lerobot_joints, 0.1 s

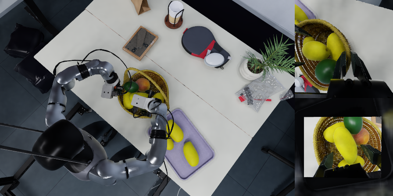R joints -74 -48 59 18 15 -3 63, 333 -31 97, 8 58 -81, 87 35 34, 80. L joints -77 54 -69 27 -13 -47 -75, 284 86 74, -13 -43 -89, -43 84 -34, 11. Camera 146 -216 1075, 20 18 -96, 65 -76 0
{"right_j1.pos": -74.1, "right_j2.pos": -47.8, "right_j3.pos": 59.4, "right_j4.pos": 18.0, "right_j5.pos": 15.3, "right_j6.pos": -3.1, "right_j7.pos": 63.2, "right_grip.pos": 98, "left_j1.pos": -77.2, "left_j2.pos": 53.5, "left_j3.pos": -69.2, "left_j4.pos": 27.2, "left_j5.pos": -12.9, "left_j6.pos": -47.4, "left_j7.pos": -75.4, "left_grip.pos": 13}

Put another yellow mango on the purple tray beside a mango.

{"right_j1.pos": -72.9, "right_j2.pos": -43.4, "right_j3.pos": 60.7, "right_j4.pos": 21.6, "right_j5.pos": 13.6, "right_j6.pos": -4.1, "right_j7.pos": 60.2, "right_grip.pos": 99, "left_j1.pos": -77.2, "left_j2.pos": 53.5, "left_j3.pos": -69.2, "left_j4.pos": 27.2, "left_j5.pos": -12.9, "left_j6.pos": -47.4, "left_j7.pos": -75.4, "left_grip.pos": 0}
